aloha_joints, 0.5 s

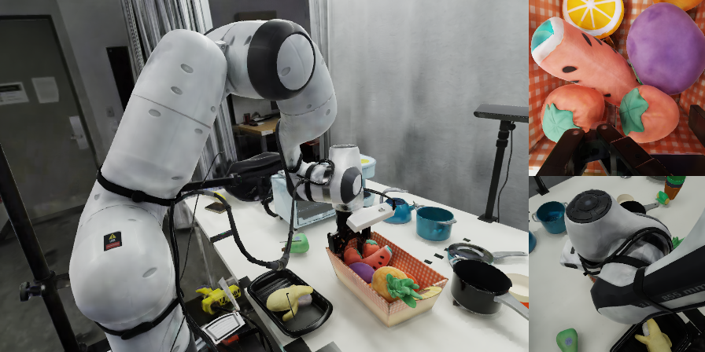R joints 0 34 14 -120 -21 152 -56, 555 144 66, 1 -3 -100, -100 6 -1, 70. Camera 34 -410 614, 41 85 -33, 87 -47 -13
[-0.006, 0.586, 0.245, -2.089, -0.360, 2.659, -0.984, 0.79]

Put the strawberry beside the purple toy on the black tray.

[-0.007, 0.582, 0.246, -2.094, -0.360, 2.660, -0.983, 0.34]
